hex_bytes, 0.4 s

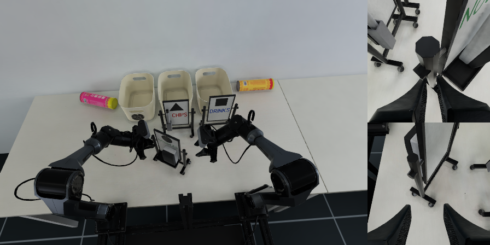R 41 768 365, -65 76 -6, -8 1 100, 43. L -168 801 409, 61 77 21, 33 0 -95, 13. Camera 941, -2 84 55, 100 3 0

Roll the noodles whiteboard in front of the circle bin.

8008008008008008009556557526A594E7F465DFFF
